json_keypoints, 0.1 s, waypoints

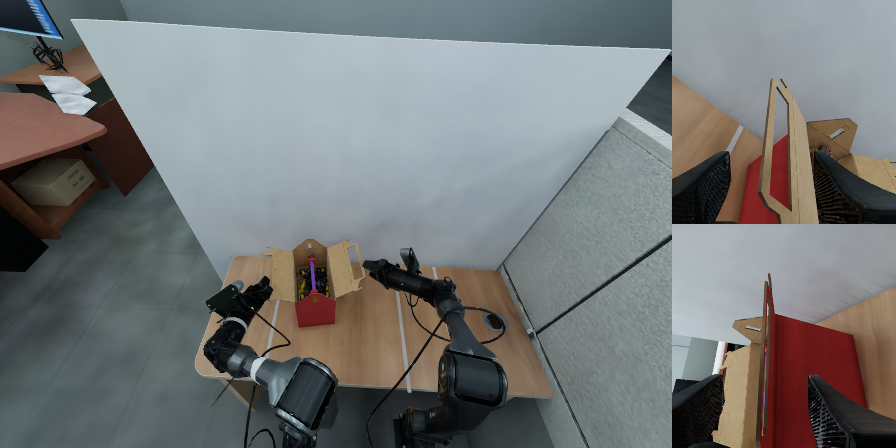R 371 -10 222, 51 79 -33, 9 -43 -90, 55. L 283 317 221, 95 -6 -31, 17 -74 65, 56. Camera -120 79 924, 69 3 -72, 8 -100 3
{"right": {"points": [309.2, -105.3, 261.4, 367.6, 5.8, 255.7, 374.1, -26.3, 188.3]}, "left": {"points": [168.9, 323.4, 258.1, 289.3, 288.8, 245.5, 276.3, 344.7, 195.9]}}

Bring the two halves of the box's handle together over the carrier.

{"right": {"points": [321.5, -78.3, 258.9, 381.0, 32.3, 250.3, 388.0, -2.8, 183.1]}, "left": {"points": [189.5, 324.6, 253.3, 310.0, 291.0, 238.8, 295.9, 347.8, 190.1]}}
